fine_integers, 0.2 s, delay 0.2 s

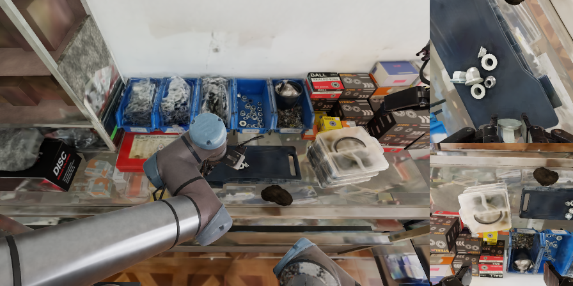R 372 -366 433, 49 -1 -87, -1 100 -2, 87. L 434 11 101, 29 -4 -96, -83 49 -27, 32. Camera 79 3 765, 54 1 -84, 1 -100 -1
37236,-36564,43276,-241,26322,-266,8742,43379,1095,10133,-14587,25023,-2655,3156

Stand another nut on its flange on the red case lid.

37236,-36564,43276,-241,26322,-266,8745,45399,14131,9142,-8367,21899,2176,26
